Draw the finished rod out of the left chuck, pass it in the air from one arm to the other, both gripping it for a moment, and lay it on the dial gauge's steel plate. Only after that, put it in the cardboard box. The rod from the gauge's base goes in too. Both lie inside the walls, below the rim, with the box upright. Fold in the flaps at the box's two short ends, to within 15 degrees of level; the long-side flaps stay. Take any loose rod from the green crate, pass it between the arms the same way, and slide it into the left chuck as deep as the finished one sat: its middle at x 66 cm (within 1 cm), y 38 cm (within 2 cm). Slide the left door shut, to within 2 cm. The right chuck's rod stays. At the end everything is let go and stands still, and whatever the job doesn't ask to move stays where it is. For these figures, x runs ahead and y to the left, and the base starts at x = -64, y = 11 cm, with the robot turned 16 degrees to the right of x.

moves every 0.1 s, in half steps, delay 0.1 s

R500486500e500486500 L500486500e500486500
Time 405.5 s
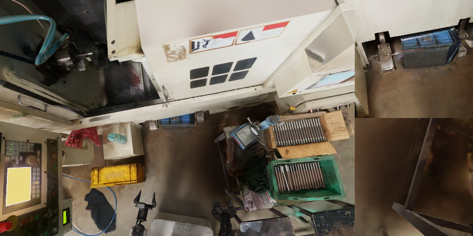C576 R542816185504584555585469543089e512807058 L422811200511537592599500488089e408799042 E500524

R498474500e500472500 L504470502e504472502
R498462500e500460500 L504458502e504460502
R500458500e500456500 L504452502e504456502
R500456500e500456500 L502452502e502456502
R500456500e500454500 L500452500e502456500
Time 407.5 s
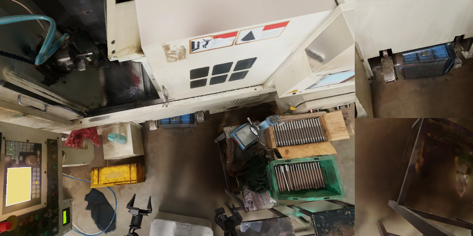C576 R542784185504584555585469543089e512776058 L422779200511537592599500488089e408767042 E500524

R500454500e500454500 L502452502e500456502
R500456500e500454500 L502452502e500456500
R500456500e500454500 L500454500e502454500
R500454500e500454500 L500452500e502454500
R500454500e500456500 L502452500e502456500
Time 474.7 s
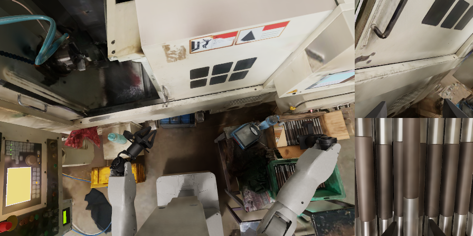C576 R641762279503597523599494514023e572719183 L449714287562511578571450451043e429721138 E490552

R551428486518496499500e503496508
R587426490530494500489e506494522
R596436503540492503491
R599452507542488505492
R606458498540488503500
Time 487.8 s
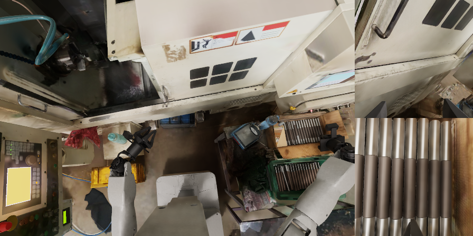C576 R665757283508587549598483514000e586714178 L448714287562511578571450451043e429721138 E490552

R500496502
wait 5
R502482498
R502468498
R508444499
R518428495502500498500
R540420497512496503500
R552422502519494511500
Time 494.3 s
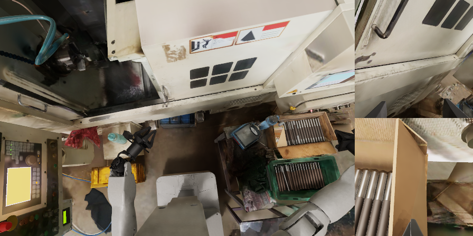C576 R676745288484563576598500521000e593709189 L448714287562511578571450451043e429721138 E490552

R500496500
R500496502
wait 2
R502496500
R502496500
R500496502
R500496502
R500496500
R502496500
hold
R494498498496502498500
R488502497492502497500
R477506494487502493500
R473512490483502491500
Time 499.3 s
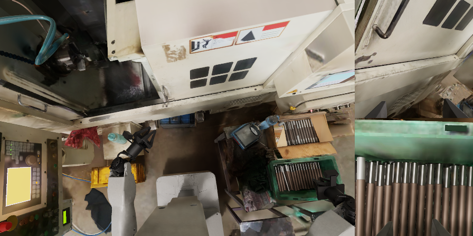C576 R639742229502588547599491514030e559712133 L448714287562511578571450451043e429721138 E490552

R414532448
R437522462
R458512473498500502500
R481504487e490484477
R498496498e505486484
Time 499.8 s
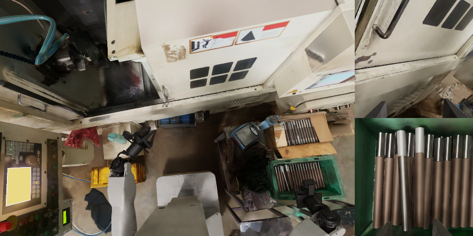C576 R622749219500590544599493514031e540710125 L448714287562511578571450451043e429721138 E490552

R504494500
R502494502
R502494504
R502494502
R502494502
R500496500
R500496502
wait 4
R504512500490498501500
R508526497478496503500
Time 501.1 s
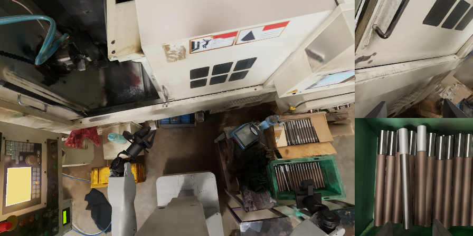C576 R622749219500590543599493514031e543708123 L448714287562511578571450451043e429721138 E490552

R512542499468492504493
R518548499464492502493
R508548501476496500500
R496544504492498499500
R486538499e465516520
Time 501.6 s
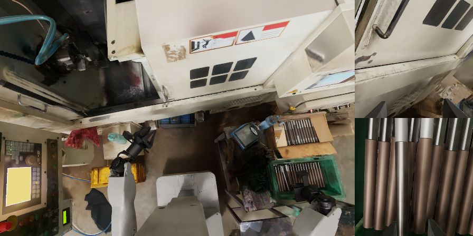C576 R624760220496597523598499520024e556708124 L448714287562511578571450451043e429721138 E490552

R480536497e463516523
R486518503
R496504500
R502498496
R504498496
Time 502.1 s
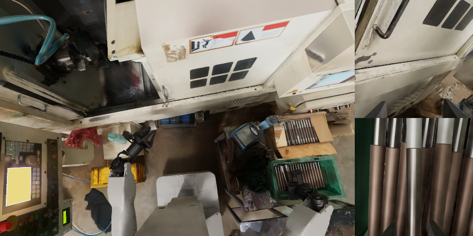C576 R621765221495597523598500519024e551710127 L448714287562511578571450451043e429721138 E490552

R502498496
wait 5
R498502500
R496506502
R492512503
R488516505
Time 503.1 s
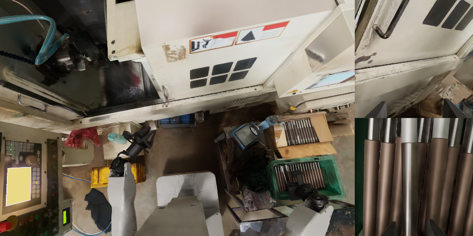C576 R622766220496597523598499519024e551710127 L448714287562511578571450451043e429721138 E490552

R484514505
R486510507
R490508505
R490510505
R490508505
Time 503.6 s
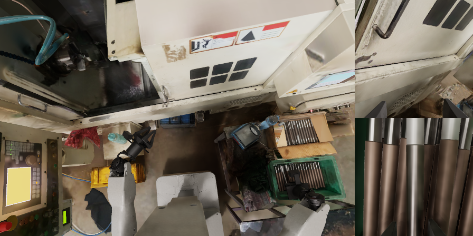C576 R620769220497597523598499519024e550711128 L448714287562511578571450451043e429721138 E490552

R492502505
R496498504
R496498504
R496498504
R496498504
R496498502
hold
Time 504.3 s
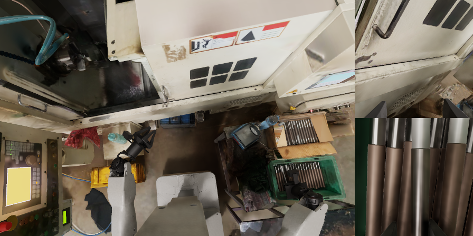C576 R620770221496597523598499519024e549711128 L448714287562511578571450451043e429721138 E490552

hold
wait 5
R500496500500500500476
R500496500500500500476
R500498500500500500488
R502496500500500500489
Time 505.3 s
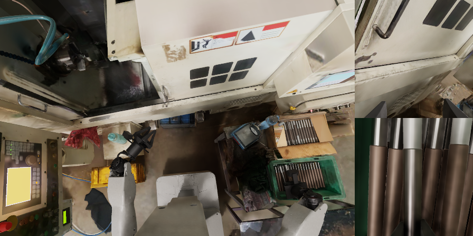C576 R619771221496597523598499519012e549711128 L448714287562511578571450451043e429721138 E490552

R500496500500500500489
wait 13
R502484498
R502472496
R499448492502498502490
R503432486
R493416482515486507490
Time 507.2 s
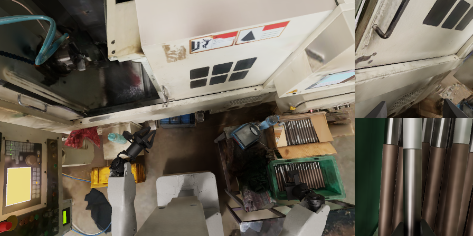C576 R618765220494597523598501520012e549710126 L448714287562511578571450451043e429721138 E490552

R479406487529476514490
R456416497533472516490
R433434511533470518490
R405466541527474518490e481486481
R402486563521482513490e485492491
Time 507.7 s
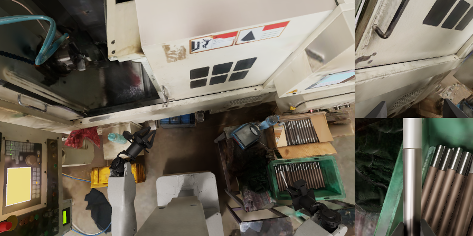C576 R608746220475587543591505542012e546706120 L448714287562511578571450451043e429721138 E490552

R396496567517484511490
R403492569519484511490
R399492575521486511490e479508513
R393494576521484513490e487504511
R399492569519484511490
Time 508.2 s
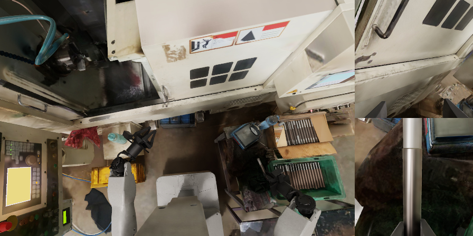C576 R581746237460576551583506555012e541708121 L448714287562511578571450451043e429721138 E490552

R406492567519486509490
R401488575521486509490e497510520
R393488574519486511490e509506515
R400486563517484509490
R410484562517486507490
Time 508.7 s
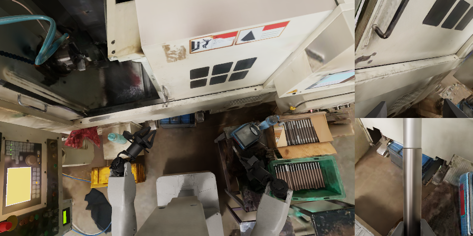C576 R555746254447563556575504566012e538710125 L448714287562511578571450451043e429721138 E490552

R399480569517488507490e510514529
R390476568517488509490e518512529
R396476557515486507490
R408478558514488505490
R396470563515488507490e507518546
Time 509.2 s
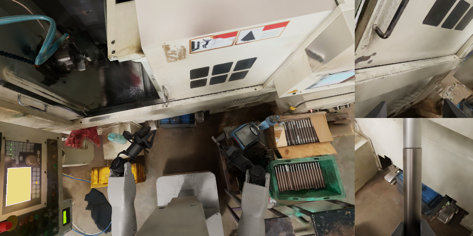C576 R529743269437553557567499575012e538714132 L448714287562511578571450451043e429721138 E490552

R388464562515488509490e509518545
R396466555515488507490
R406468559514492505490
R398466559513492507490e496518558
R386460556513490509490e500518562
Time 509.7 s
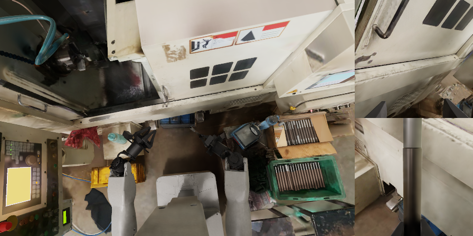C576 R502738283429543556560495580012e536719144 L448714287562511578571450451043e429721138 E490552

R394462555513488507490
R404466561514492505490
R404466557514492505490
R401464547511490507490e495510567
R430470537508494505490e514508555
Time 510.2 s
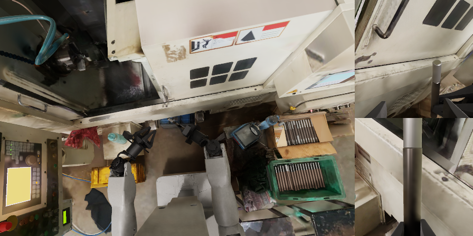C576 R474731295422533553553490584012e531723158 L448714287562511578571450451043e429721138 E490552

R462480529508496501490
R493490520
R496494504
R498494500
R498492498
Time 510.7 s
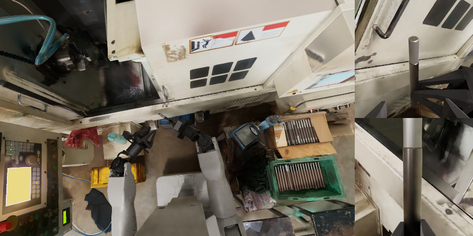C576 R467728300420530553552487585012e532724166 L448714287562511578571450451043e429721138 E490552

R498494498
R498494498
R498494500
R500494500
R500496500
hold
R500496500
hold
hold
R500496500
R500496500
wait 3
L513500517
L526500532
L542502555
L547498569500500500500
L545496565500500500495
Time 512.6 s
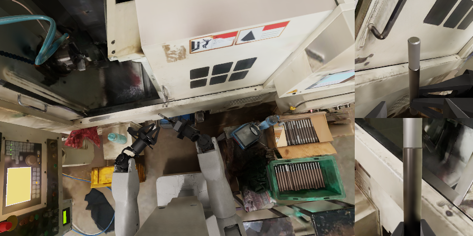C576 R466728300420530553551487585012e532724166 L454716293562512578571450451043e431722143 E490552

L536494558500500500495
L523498539e494504536
L514498523e488500523
L505494510500502500462
L496496506500500502462
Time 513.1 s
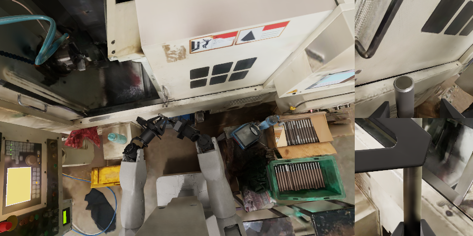C576 R466728300420530553551487585012e532724166 L462715303562512577571449451031e433724153 E490552

L496498504500500500478
L500494502502500500490
L502494502502500500490
L500494502502500500490
L500494502
L500494502
L500494502
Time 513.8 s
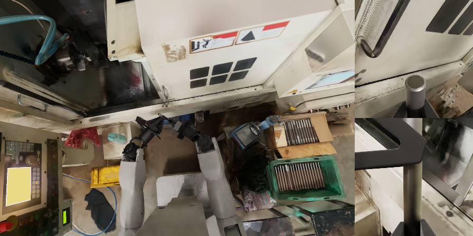C576 R466728300420529553551487585012e532724166 L461716303562513578571449452011e432724153 E490552

L500494500
L500494500
L500496500
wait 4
R500498500500500500527
R500498500500500500527
R500496500500500500521
hold
hold
hold
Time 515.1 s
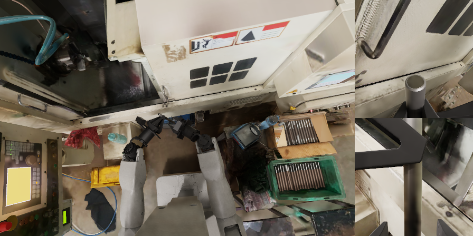C576 R466728300420529553551487585037e533724165 L461716304561512578572450452010e432724153 E490552

hold
R517490489
R536484475
R561478460
R577482451e565488451
R563482458e559488460
R548488467 L500496500
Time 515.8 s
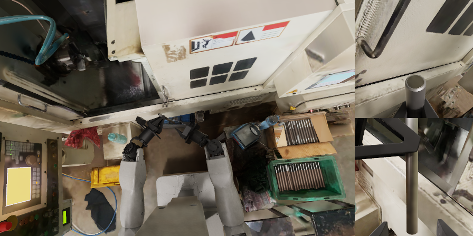C576 R477723293420528553551487585037e539723159 L461716303561512578572450452010e432724153 E490552

R525494482
R503494492
R498496496 L500496500
R498496498
L500496500
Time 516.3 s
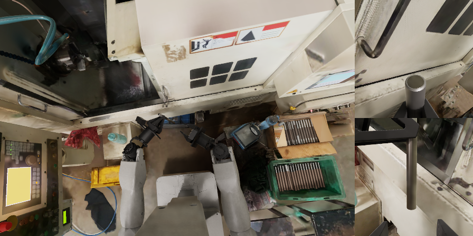C576 R483722290420530553551487585037e544722155 L461716303561513578572449452010e431724154 E490552

hold
L500496500
L500496500
L500496500
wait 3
L500496502
L493492509501500512490
L483488515502500524490
L468476528507498542490
L456466537512498553490
L449464542512498561490
L449462544512498563490
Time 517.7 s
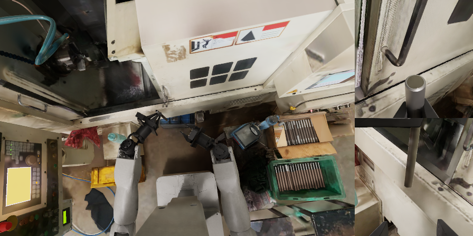C576 R483722290420530553551487585037e544722155 L455715308554529579584476451010e420724160 E490552

L447462546512496563490
L445462546512496563490
L441464550512498563490
L438464554512498563490
L426468563512496563490
